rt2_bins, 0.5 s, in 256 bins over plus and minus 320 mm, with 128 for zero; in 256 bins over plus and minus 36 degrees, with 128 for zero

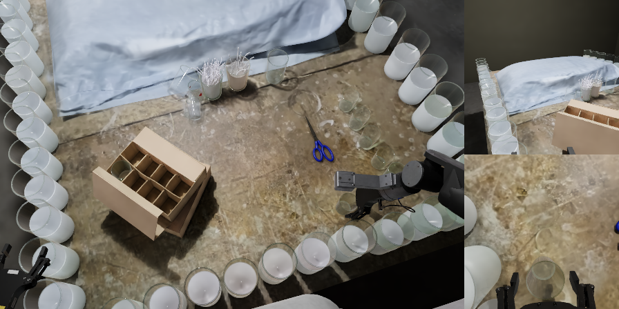R 311 -342 70, 14 32 -94, 92 -40 0, 70. L 363 427 294, 90 -36 -26, -37 -93 0, 70. Camera 119 56 1093, 38 -11 -92, -29 -96 0

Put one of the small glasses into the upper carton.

0 128 128 128 127 130 128 103 128 128 128 128 128 128 0
